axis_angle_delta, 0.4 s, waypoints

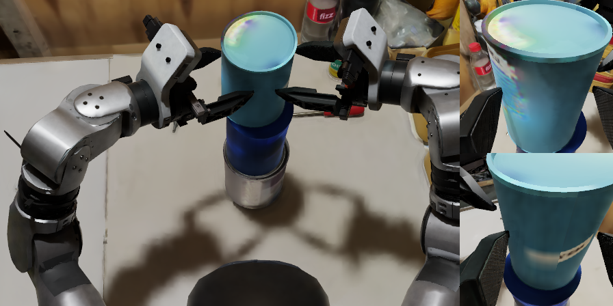R 359 -50 365, 34 89 -29, 93 -36 -1, 60. L 354 23 372, 50 -83 -27, -85 -52 1, 64. Camera 7 24 864, 44 0 -90, 0 -100 -1

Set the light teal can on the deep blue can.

right position: -1.5 0.7 0.5; rotation: 0.35 -0.35 0.87 5.1; gripper: 5.5
left position: -1.6 -2.1 0.6; rotation: -0.32 -0.39 -0.86 5.3; gripper: 5.9
